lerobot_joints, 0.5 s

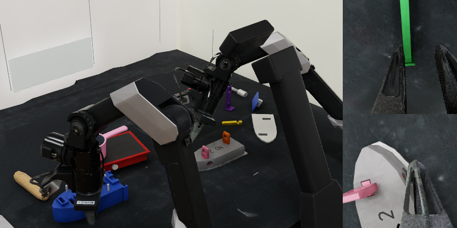R joints 37 116 -110 43 14 -28, 379 -16 62, 0 58 -82, 88 -39 -28, 0. L joints 24 85 -74 53 -9 -26, 290 394 73, 2 -1 -100, 72 -70 2, 28. Camera -491 881 843, 64 -60 -49, -68 -73 0
{"right_j1.pos": 37.1, "right_j2.pos": 115.9, "right_j3.pos": -109.5, "right_j4.pos": 43.2, "right_j5.pos": 14.0, "right_j6.pos": -28.2, "right_grip.pos": 0, "left_j1.pos": 24.4, "left_j2.pos": 84.8, "left_j3.pos": -74.4, "left_j4.pos": 52.8, "left_j5.pos": -9.5, "left_j6.pos": -26.3, "left_grip.pos": 30}

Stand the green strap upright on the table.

{"right_j1.pos": 37.1, "right_j2.pos": 115.9, "right_j3.pos": -109.5, "right_j4.pos": 43.2, "right_j5.pos": 14.0, "right_j6.pos": -28.2, "right_grip.pos": 0, "left_j1.pos": 25.4, "left_j2.pos": 87.1, "left_j3.pos": -72.9, "left_j4.pos": 51.6, "left_j5.pos": -9.4, "left_j6.pos": -26.0, "left_grip.pos": 31}
